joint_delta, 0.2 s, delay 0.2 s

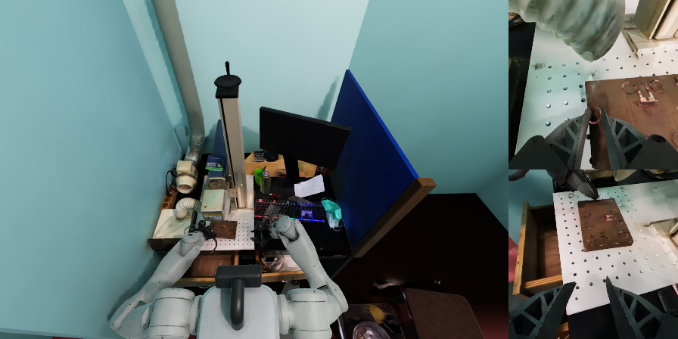R joints -78 -60 69 -110 -12 42 71, 390 -22 85, 19 68 -71, 97 -26 1, 40. L joints 92 -41 -68 -115 -65 41 30, 460 223 38, 69 -12 -71, -17 -99 0, 17. Camera -84 -59 1163, 66 2 -76, 0 -100 -2

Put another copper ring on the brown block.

R500500500500500500500501 L410453564575518500494496
